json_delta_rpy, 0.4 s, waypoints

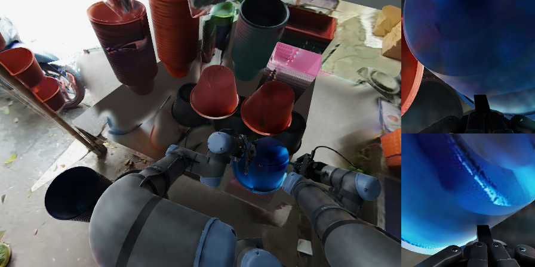R 376 -460 274, 53 24 -81, 83 -32 45, 0. L 458 -248 272, 24 -53 -81, -84 31 -45, 0. Camera 126 -4 1070, 47 -4 -88, -4 -100 2

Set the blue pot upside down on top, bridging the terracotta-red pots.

{"right": {"position": {"x": 14.8, "y": 4.1, "z": 129.1}, "rotation": {"roll": -0.1, "pitch": -0.6, "yaw": 1.1}}, "left": {"position": {"x": 9.4, "y": -0.5, "z": 130.5}, "rotation": {"roll": -0.5, "pitch": 0.0, "yaw": 0.0}, "grip": 0.00}}
